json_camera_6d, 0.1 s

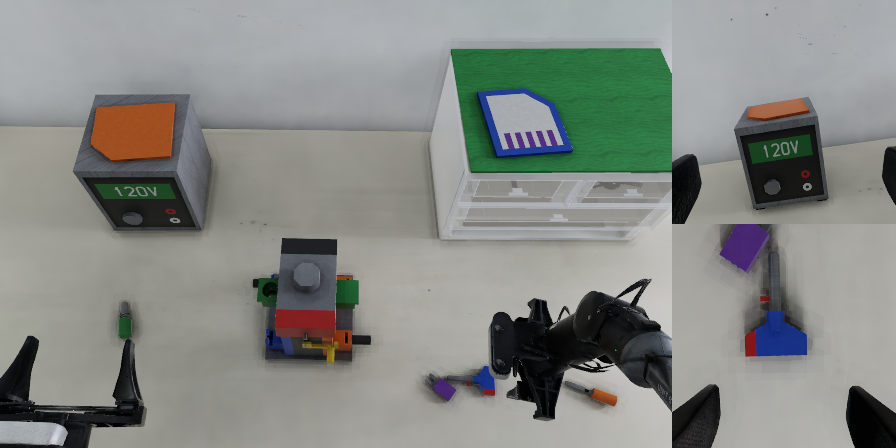R 266 216 801, -21 47 86, 14 -85 50, 67. L -292 144 614, 0 -89 45, 99 6 11, 99. Camera 865, 0 -51 -86
{"right": {"position": [0.266, 0.216, 0.801], "rotation": [-0.969, -0.222, -0.112, 0.137, -0.853, 0.504], "gripper": 0.067}, "left": {"position": [-0.292, 0.144, 0.614], "rotation": [0.127, -0.450, -0.884, 0.992, 0.062, 0.111], "gripper": 0.099}}

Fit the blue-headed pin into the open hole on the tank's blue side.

{"right": {"position": [0.256, 0.218, 0.802], "rotation": [-0.971, -0.207, -0.121, 0.120, -0.855, 0.504], "gripper": 0.068}, "left": {"position": [-0.292, 0.144, 0.614], "rotation": [0.126, -0.450, -0.884, 0.992, 0.062, 0.110], "gripper": 0.099}}
